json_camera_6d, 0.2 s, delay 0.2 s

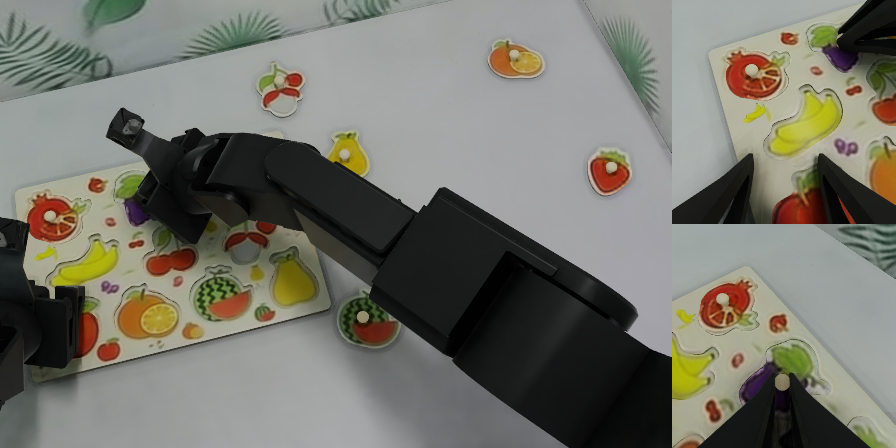R -202 -32 869, -70 7 71, 36 -82 44, 10. L -283 70 816, 9 -28 95, 99 11 -6, 49. Camera 759, 0 -48 -88
{"right": {"position": [-0.202, -0.032, 0.869], "rotation": [-0.614, -0.565, -0.551, 0.362, -0.822, 0.440], "gripper": 0.010}, "left": {"position": [-0.283, 0.070, 0.816], "rotation": [0.084, -0.953, -0.292, 0.992, 0.107, -0.064], "gripper": 0.049}}

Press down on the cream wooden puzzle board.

{"right": {"position": [-0.201, -0.033, 0.871], "rotation": [-0.614, -0.566, -0.550, 0.363, -0.821, 0.440], "gripper": 0.025}, "left": {"position": [-0.284, 0.075, 0.819], "rotation": [0.082, -0.959, -0.270, 0.993, 0.101, -0.057], "gripper": 0.050}}
